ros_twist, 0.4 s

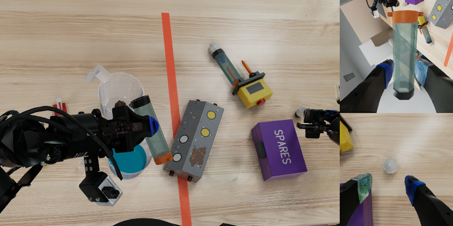R 324 -300 74, 66 0 -75, -3 -100 -2, 40. L 223 108 271, 26 -86 -44, 21 49 -84, 27. Camera 1 202 865, 37 -20 -91, -8 -98 18

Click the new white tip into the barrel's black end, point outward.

right_twist: {linear: {x: 0.024, y: 0.008, z: -0.038}, angular: {x: -0.02, y: 0.10, z: 0.00}}
right_gripper: {position: 0.035}
left_twist: {linear: {x: 0.000, y: 0.000, z: 0.001}, angular: {x: 0.00, y: 0.00, z: 0.00}}
left_gripper: {position: 0.000}
